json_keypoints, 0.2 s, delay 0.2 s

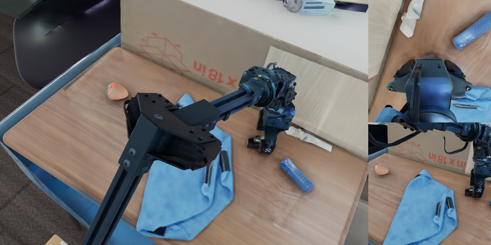R 421 -79 25, 0 0 -100, -88 -47 0, 51. Camera 17 -163 572, 50 34 -80, 57 -82 0
{"arm": {"points": [421.2, -78.9, 144.7, 452.2, -62.0, 24.7, 389.7, -95.7, 24.8]}}

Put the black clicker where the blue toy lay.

{"arm": {"points": [419.7, -77.7, 135.5, 451.9, -61.2, 15.7, 388.5, -94.4, 15.4]}}
